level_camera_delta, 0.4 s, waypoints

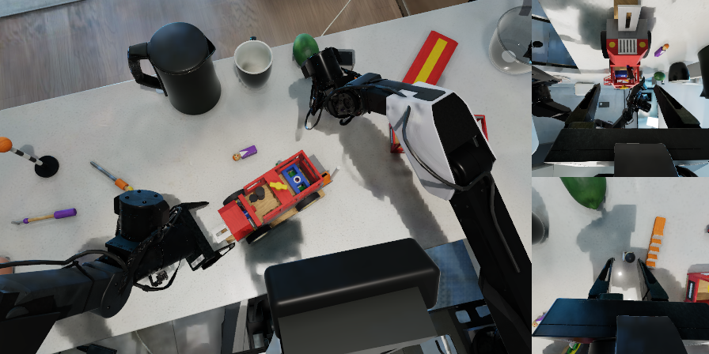R 153 759 401, 8 87 49, 99 -1 -13, 37. L -89 656 88, 57 73 38, -55 -1 83, 85. Camera 816, 0 96 27, 100 0 0

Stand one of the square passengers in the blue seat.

R505510507500501499499 L500500500500500500499
